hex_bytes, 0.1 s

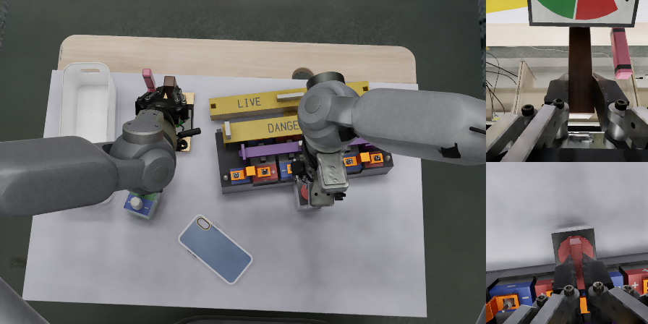R 132 1127 255, 1 99 -14, -99 0 -12, 9. L -136 1074 436, 4 73 68, -100 0 6, 20. Camera 1230, 0 97 26, 100 0 0

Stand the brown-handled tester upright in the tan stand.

800800800800800800FFF8077FF808800800800FFF
